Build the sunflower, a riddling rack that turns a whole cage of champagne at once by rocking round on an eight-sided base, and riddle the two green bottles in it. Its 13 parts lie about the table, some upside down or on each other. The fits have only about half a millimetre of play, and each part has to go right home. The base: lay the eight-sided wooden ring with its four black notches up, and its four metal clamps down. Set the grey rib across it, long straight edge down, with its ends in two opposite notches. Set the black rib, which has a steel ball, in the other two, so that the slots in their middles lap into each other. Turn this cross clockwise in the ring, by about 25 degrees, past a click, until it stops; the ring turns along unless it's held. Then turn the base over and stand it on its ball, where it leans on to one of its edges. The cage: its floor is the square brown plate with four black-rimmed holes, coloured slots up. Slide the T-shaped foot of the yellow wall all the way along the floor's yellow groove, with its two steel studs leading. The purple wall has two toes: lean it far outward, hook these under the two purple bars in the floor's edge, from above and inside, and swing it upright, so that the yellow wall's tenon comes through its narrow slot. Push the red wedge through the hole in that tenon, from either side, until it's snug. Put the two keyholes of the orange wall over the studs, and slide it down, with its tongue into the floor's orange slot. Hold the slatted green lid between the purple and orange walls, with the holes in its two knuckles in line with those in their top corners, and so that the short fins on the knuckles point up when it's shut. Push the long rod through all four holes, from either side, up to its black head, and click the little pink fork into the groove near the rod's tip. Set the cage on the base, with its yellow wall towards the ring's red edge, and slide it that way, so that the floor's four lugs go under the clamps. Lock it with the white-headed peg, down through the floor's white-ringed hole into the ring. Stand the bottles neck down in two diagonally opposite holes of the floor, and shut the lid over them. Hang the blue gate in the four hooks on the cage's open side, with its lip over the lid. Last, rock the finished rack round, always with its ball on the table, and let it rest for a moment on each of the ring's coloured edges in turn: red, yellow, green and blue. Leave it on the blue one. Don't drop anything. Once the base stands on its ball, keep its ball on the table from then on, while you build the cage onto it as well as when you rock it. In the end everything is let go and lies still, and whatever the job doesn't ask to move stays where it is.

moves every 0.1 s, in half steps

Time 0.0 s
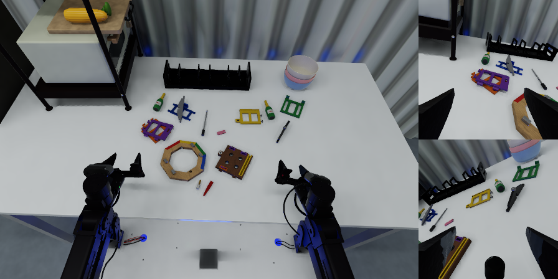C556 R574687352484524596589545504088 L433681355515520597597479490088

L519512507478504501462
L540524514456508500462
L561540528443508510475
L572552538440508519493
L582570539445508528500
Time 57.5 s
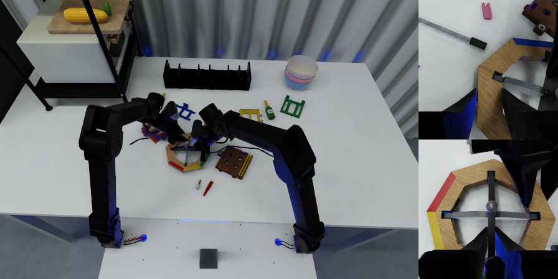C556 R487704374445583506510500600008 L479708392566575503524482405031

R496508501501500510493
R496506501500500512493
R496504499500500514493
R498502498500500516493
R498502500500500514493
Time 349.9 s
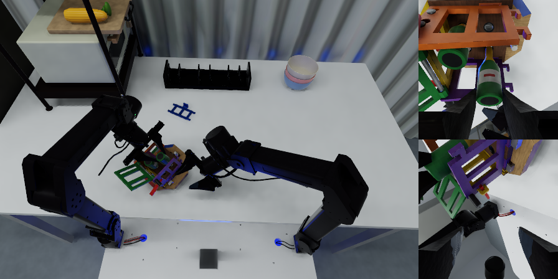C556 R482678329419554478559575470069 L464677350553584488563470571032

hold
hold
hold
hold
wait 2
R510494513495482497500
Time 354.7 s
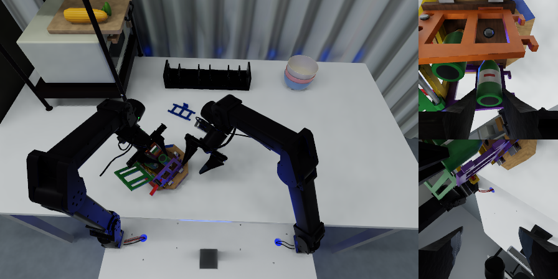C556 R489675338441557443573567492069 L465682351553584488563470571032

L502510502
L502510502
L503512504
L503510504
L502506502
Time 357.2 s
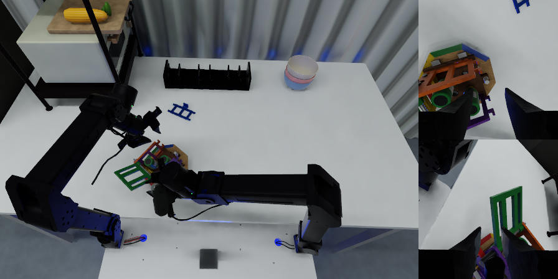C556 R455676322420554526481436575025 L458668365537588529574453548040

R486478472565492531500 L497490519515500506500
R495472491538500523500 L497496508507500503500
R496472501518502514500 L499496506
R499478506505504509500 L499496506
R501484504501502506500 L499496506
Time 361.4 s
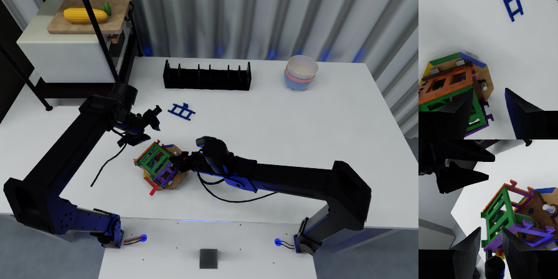C556 R474669345413535535549575545025 L458667367536587533575452545040

R512502496
R502508498
R502508498
R502508498
R500506498
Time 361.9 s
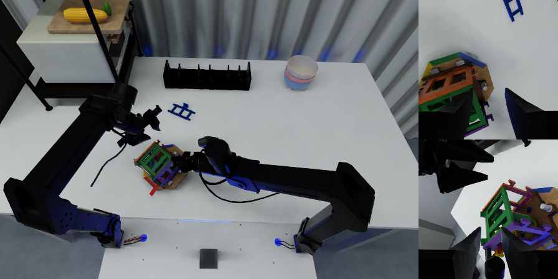C556 R474669345414536535549575544025 L458667367536587533575452545040

R500504500
hold
hold
hold
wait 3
R488504530509498493500
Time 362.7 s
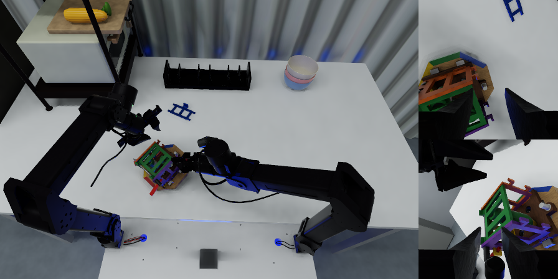C556 R474670345414537535550573546025 L458667367536587533575452545040

R478510560520494483500
R472524601531490473500
R469536626538486466500
R477550639539482464500
R487556639539480464500
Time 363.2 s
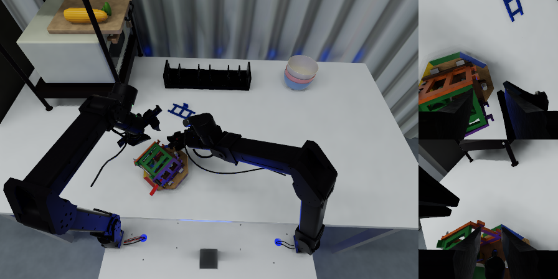C556 R468677373420546538559548565025 L458667367536587533575452545040

R501564633536478467500
R508568630534478467500
R522576626532478469500
R530580623530476469500
R538584614526476472500
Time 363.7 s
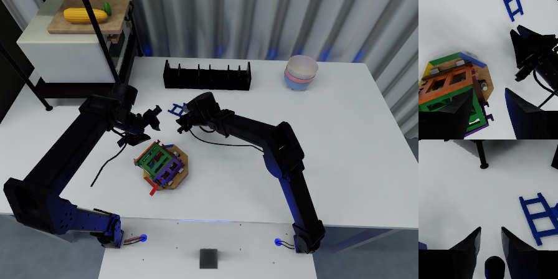C556 R472694405426555539555516582025 L458667367536587533575452545040

R545584605525476474500
R539568573518480481500
R529552550512484486500
R509526519507490493500
R498512502502494498500
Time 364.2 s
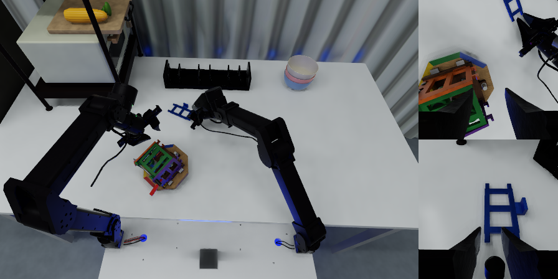C556 R480706420429559538547499588025 L458667367536587533575452545040

R495506495
R495506495
R495508495
R495508495
R495506495
R497502496
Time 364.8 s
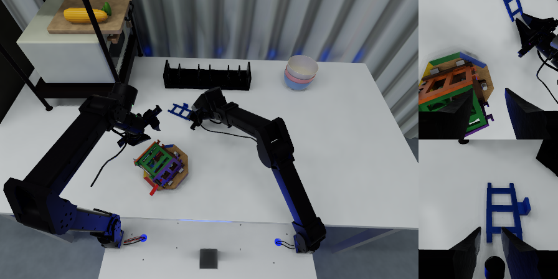C556 R480706419428559537546500589025 L458667367536587533575452545040

hold
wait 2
R487510506
R475516512
R477518507
R481516507
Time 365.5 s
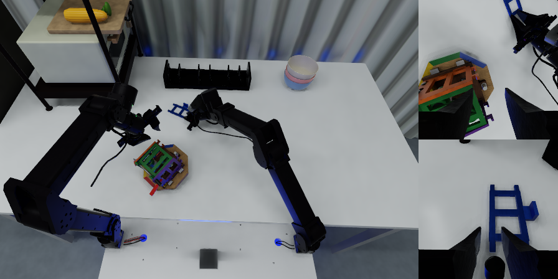C556 R476709420428559536545501589025 L458667367536587533575452545040

R485512510
R488512512
R489512508
R491510507
R491508507
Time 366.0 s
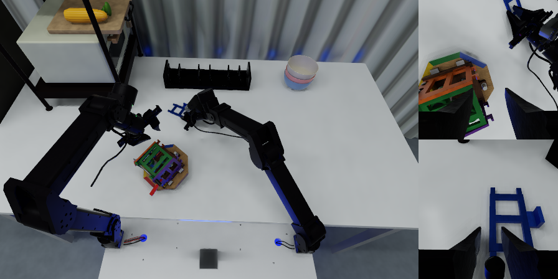C556 R472711422428559536545501589025 L458667367536587533575452545040

R491510509
R493510507
R497506505
R501502504
R501502504
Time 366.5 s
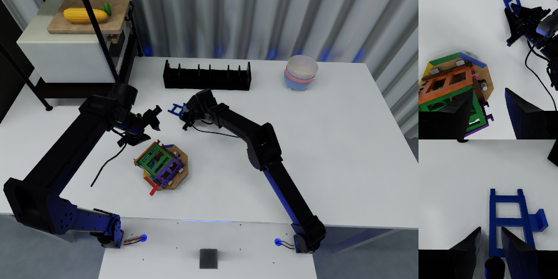C556 R471712423428559536545501589025 L458667367536587533575452545040

hold
R503502504
hold
hold
hold
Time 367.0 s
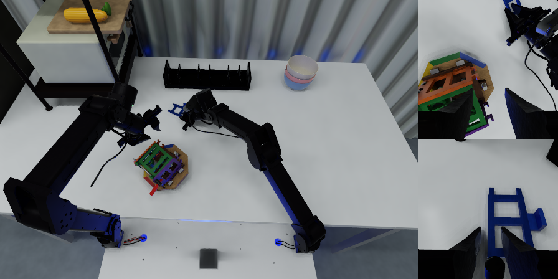C556 R471712423428559536546500589025 L458667367536587533575452545040

R500500500502500502475
R500500500500500502475
R500500500500500500488
R502500498500500500492
R500500498500500500492
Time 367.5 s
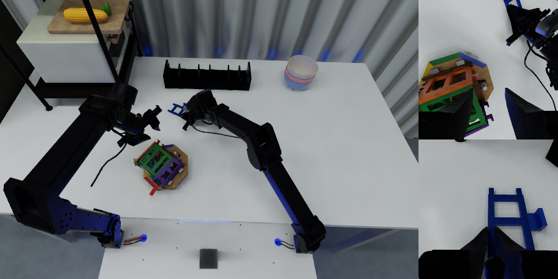C556 R471712423428559537546500589009 L458667367536587533575452545040

R500500498500500500492
hold
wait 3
R500486500
R500474500
R500464500
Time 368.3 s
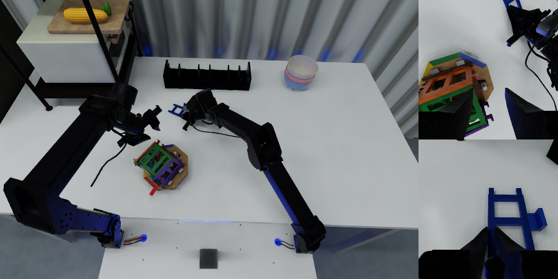C556 R472712422429561536546501589009 L458667367536587533575452545040

R498458502
R497464505
R497474505
R497484505
R497484505
R497484505
R497484507
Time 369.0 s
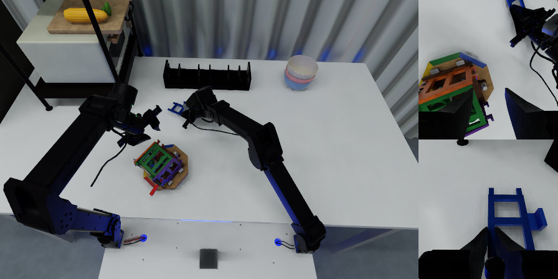C556 R472709422429561536546501589009 L458667367536587533575452545040

R497486505
R499490504
R498494502
hold
hold
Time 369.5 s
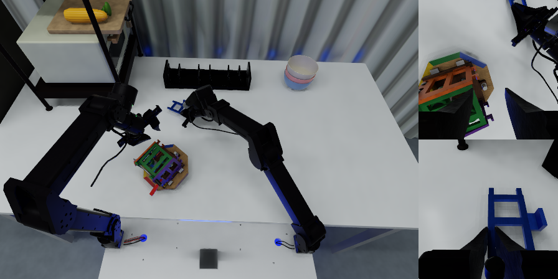C556 R471707423428559537546500589009 L458667367536587533575452545040

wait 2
R503478481511498492492 L512504502484484488506
R507456463520494483492 L523506503469468478506
R516428429538488470492 L535508503449450467500
R527414405547484461492 L540510500438442464500
R541424389555482450492 L542510500432436465491
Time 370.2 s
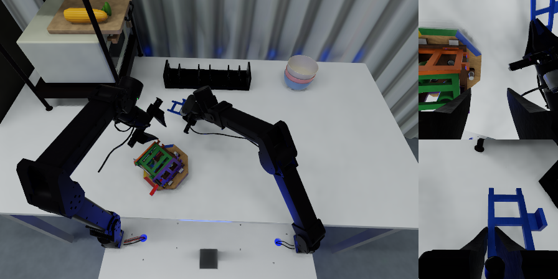C556 R476692408437563546536472589009 L464668369544588519548459577044

R550436386561480443492 L540510498429434468491
R557454391563478434492 L538508499425434472495
R558462397565476430492 L538508501424434474500
R560468409564476426492 L535508501422434479500
R563472414564478422492 L535506501419436481500
